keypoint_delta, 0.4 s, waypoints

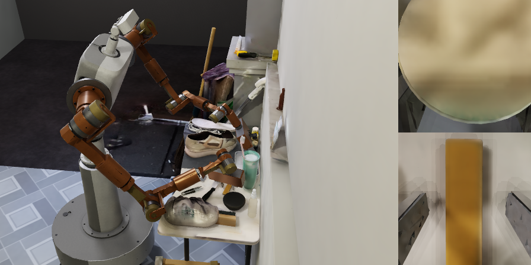R 132 1280 1440, 14 93 35, 92 0 -38, 46. L 273 1263 1703, 52 85 0, 2 -1 -100, 34. Camera 1300, 0 56 83, 100 0 0

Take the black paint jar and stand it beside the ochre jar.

R499503500506499499497498502 L498502501502500535503500467
